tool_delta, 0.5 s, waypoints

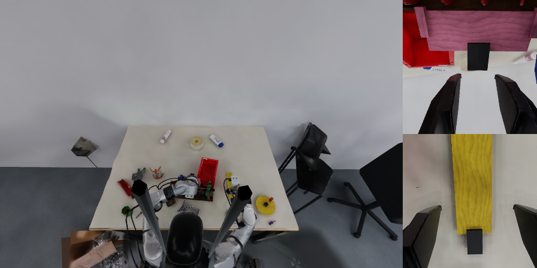R 206 1022 399, 2 95 31, 100 -1 -3, 64. L -47 900 440, -2 71 70, -99 -12 9, 33. Camera 1061, 1 76 65, 100 -1 0

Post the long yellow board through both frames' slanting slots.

R506497497501503499501 L500500500500500500501
